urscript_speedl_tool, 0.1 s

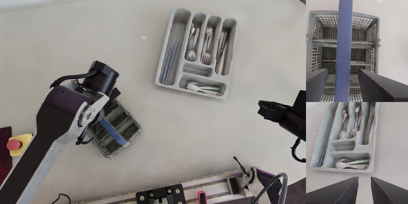R 318 544 143, -22 76 61, 93 35 -9, 16. L -162 542 119, -18 96 20, 75 0 66, 39. Camera 762, 0 96 26, 100 0 0

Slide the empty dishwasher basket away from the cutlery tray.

speedl(in_tool([0.000, 0.000, 0.000, 0.00, 0.00, 0.00]), a=5) # right
rq_move(204) # right
speedl(in_tool([0.000, 0.000, 0.000, -0.06, 0.00, 0.07]), a=5) # left
rq_move(255) # left
